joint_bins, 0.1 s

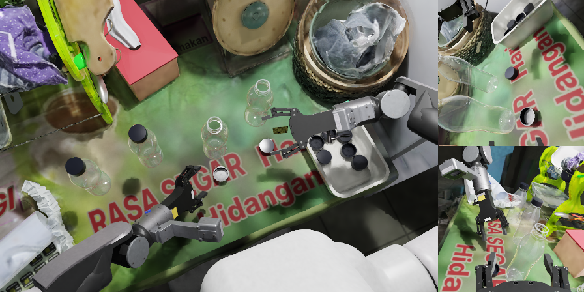R joints 11 80 -45 -100 48 -37 46, 331 -162 214, 20 96 -21, 95 -14 27, 70. L joints -67 60 116 -120 -5 11 2, 320 21 101, 38 -71 -60, -75 14 -64, 62. Camera 113 58 1104, 26 -11 -96, -39 -92 0

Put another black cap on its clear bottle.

128 128 128 128 128 128 128 255 135 125 125 127 116 134 137 220
